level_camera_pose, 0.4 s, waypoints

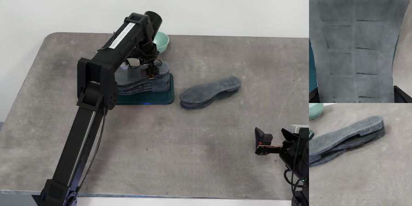R 328 705 547, -25 26 93, 94 29 17, 88. L -10 731 846, 13 94 31, -10 -30 95, 53. Camera 822, 0 73 68, 100 0 0
R582676387475526593594529517088 L497683461513594531490470595053

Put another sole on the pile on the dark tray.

L497683461513594531490470595066
